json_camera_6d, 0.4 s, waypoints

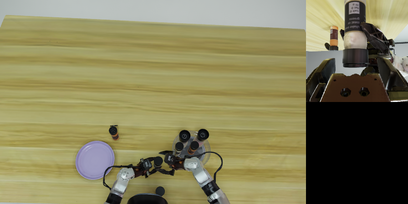R 28 267 1044, -86 3 51, -24 86 -45, 66. L 22 287 1091, 85 -20 49, -42 -81 40, 37. Camera 1218, 2 -44 -90
{"right": {"position": [0.028, 0.267, 1.044], "rotation": [0.457, 0.504, 0.733, -0.237, 0.863, -0.446], "gripper": 0.066}, "left": {"position": [0.022, 0.287, 1.091], "rotation": [-0.319, 0.545, 0.776, -0.419, -0.815, 0.401], "gripper": 0.037}}

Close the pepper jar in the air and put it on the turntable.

{"right": {"position": [0.025, 0.268, 1.049], "rotation": [0.459, 0.511, 0.727, -0.241, 0.859, -0.452], "gripper": 0.066}, "left": {"position": [0.022, 0.287, 1.091], "rotation": [-0.319, 0.546, 0.775, -0.419, -0.814, 0.401], "gripper": 0.000}}
